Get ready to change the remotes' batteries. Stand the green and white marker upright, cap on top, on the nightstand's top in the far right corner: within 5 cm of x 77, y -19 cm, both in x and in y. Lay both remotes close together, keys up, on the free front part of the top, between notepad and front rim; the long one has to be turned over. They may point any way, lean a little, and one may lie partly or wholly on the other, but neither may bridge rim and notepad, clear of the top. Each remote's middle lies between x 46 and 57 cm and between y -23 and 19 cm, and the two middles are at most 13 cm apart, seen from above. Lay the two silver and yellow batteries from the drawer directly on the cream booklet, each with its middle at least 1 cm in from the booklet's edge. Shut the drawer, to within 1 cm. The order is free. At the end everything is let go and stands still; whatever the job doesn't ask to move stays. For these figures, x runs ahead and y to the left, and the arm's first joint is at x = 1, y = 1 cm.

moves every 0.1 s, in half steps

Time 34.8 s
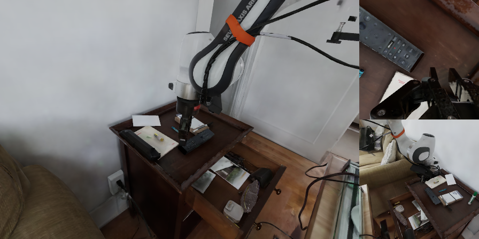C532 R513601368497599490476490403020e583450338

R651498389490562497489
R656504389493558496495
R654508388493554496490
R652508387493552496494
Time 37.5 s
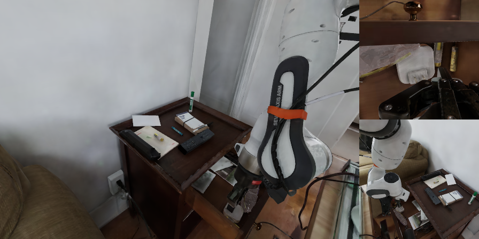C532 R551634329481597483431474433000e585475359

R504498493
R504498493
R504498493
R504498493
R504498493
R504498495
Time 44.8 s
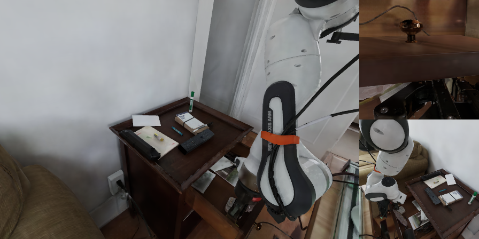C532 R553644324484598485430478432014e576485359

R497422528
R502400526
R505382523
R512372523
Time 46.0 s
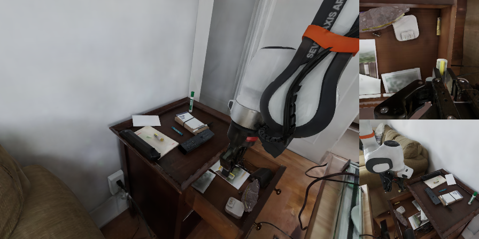C532 R541600339490599493429488430014e591438322

R395470596506500489490
R381494607503500490490
R375510613501500490490
R372522616500498487490
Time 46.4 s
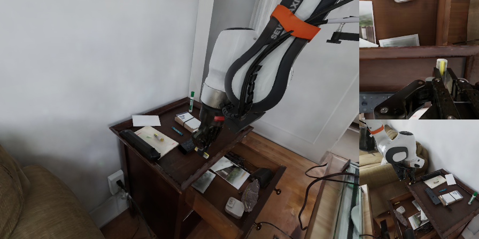C532 R522595354492600497429492430014e586440322

R369530619500498487490
R368530621502498488490
R368530623502498488490
R367530625502498488490
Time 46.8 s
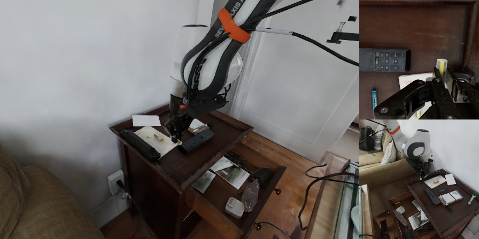C532 R501596369494600498429494430014e575450329

R370530624502500488490
R371532624502500486490
R398548606504500489490
R425562589504500489490
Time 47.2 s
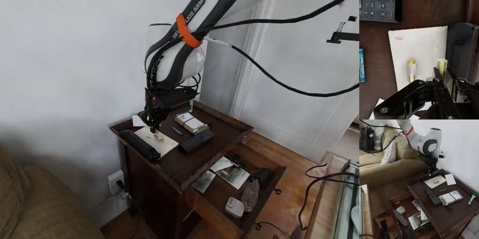C532 R482599383496600499429496430014e565463335

R463584564503498490490
R490596545501498490490
R507584532501500490490
R512566527501500492490
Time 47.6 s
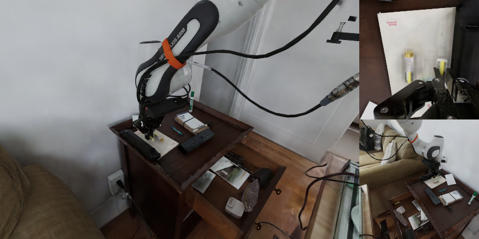C532 R478611386498600499429497430014e559475338

R510544526502500492490
R511530525504498495490
R511516525504498495490
R513510523
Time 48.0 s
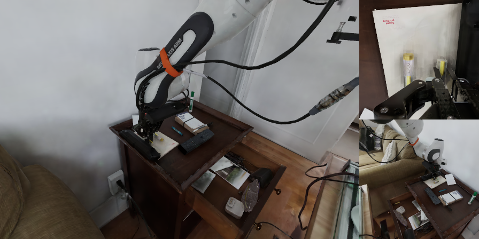C532 R477615387498600498429498430014e558479339

R516510522
R517510520
R517510520
R517510520
R517510520
R517510520
R517510520
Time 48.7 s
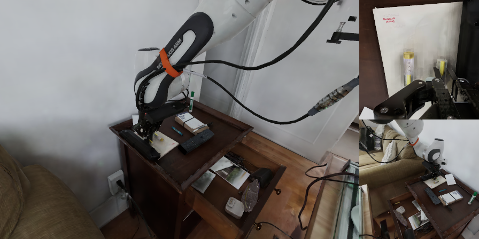C532 R477615387498600499429498430014e558479339

R517510518
R518508516
R517508514
R517508514
R517508512
R517508512
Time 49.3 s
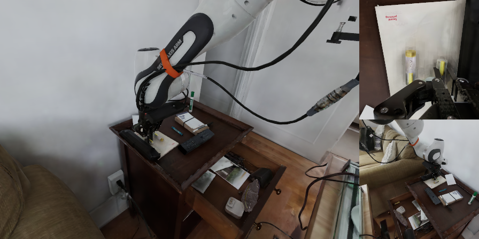C532 R477615388498600500429499429014e558479339

R515508511501502496514
R515508511501502496511
R514506509501500496511
R512504508501500496505
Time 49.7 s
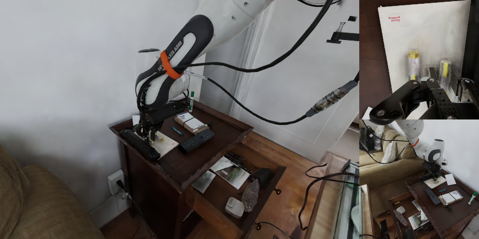C532 R478616389499600500429499430025e558480339

R508460502
R506420502
R530402485497500495500
R558392462496500494500
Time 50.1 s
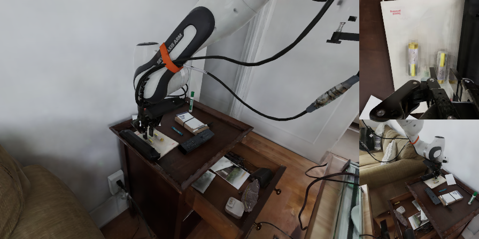C532 R476610390498600501429500429025e559476338

R606414427492500491495
R645438396489502488495
R673458375487502487491
R682464368489502490500
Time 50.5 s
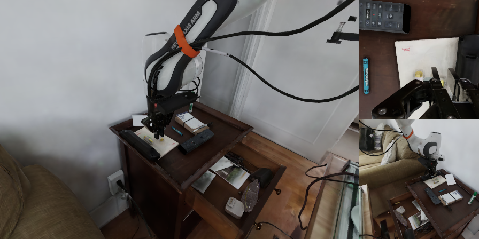C532 R491604379505600498430502429017e565463334

R682468368489502494493
R682468368489502494500
R679474371489504496495
R673478373490504497500
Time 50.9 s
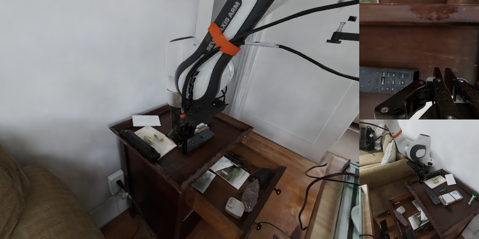C532 R513604363510599494429502429011e573451328

R670488376490502499500
R667494380492502499500
R665498381492500499500
R663500385492500498500
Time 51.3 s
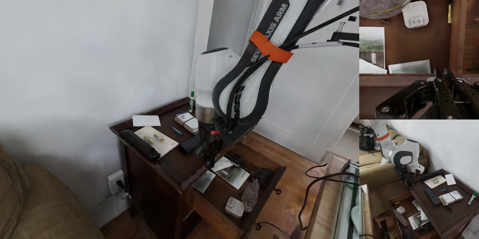C532 R535607346513599490429502430010e579444324

R660500388492500498494
R658500389492500499494
R657502393494498500492
R656502395494498500500
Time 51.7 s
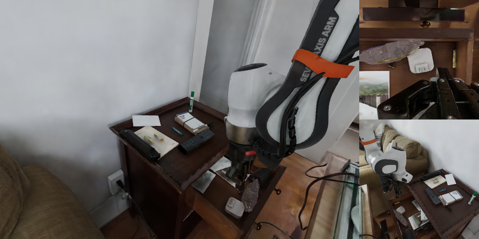C532 R556610331516598486428501430003e582442322

R643512403494498498500
R630520412
R600542431
R577566445
